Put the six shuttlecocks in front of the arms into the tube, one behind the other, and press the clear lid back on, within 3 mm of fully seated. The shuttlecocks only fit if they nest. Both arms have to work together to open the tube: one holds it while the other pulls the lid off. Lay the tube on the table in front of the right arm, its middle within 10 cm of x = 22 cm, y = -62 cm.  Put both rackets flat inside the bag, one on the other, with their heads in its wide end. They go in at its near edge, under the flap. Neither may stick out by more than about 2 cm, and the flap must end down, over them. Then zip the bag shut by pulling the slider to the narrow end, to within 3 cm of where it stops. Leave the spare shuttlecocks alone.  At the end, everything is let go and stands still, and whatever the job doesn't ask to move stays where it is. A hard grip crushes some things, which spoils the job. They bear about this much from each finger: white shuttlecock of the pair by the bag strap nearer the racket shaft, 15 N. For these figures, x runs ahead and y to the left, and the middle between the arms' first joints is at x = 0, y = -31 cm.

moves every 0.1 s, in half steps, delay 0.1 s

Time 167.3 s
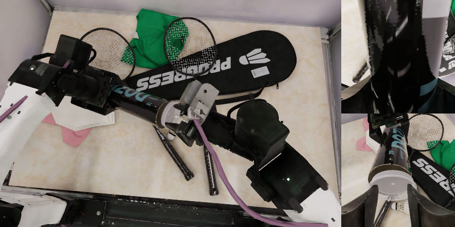C575 R496615283416529546548500588041 L458650305519595524531471590062

R490512501500502500511
R494518499500502498511
R498522496498502498511
R498518498500502498511
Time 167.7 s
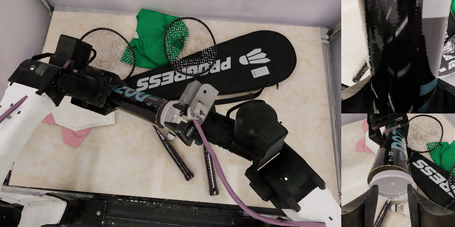C575 R496616283416528546548500588041 L458650305519595524531471590062

R496514498500502498511
R494514499497502494511
R492514501495502490511
R488516501492502485511
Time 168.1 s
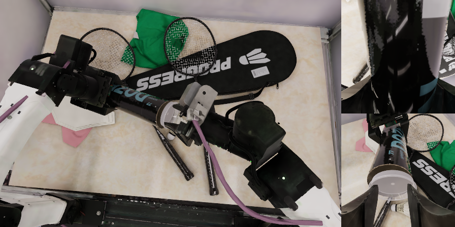C575 R495617283416528546548500588041 L458650305518595524531471591062

R486518503490500481511
R484520504487500475511
R486522503485500471511
R488524503487502469511 L504498498
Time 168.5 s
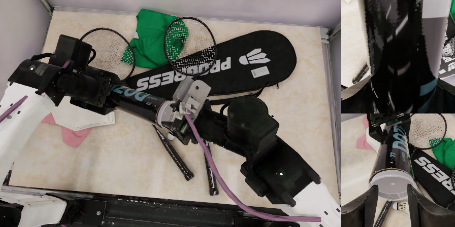C575 R494617284417534545548502588041 L457650305518595524530471591062

R488526503489500469511 L506498497
R490522505493500473511 L506498495
R492522505493500475511 L506498495
R490522503498500478511 L506498495
